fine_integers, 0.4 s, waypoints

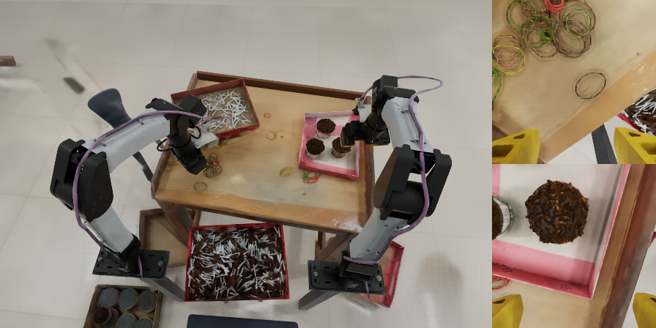R 374 -353 141, 19 2 -98, 9 -100 0, 72. L 281 158 117, 5 -9 -99, -71 -70 3, 48. Camera -177 -38 881, 52 4 -85, 7 -100 0
37372,-35335,14119,-31159,-1401,-3013,7163,28097,15782,11668,28355,-11850,1238,4762

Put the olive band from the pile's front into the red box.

37375,-35312,14115,-31159,-1420,-3026,7236,25123,15327,9211,28003,-12870,1670,4798
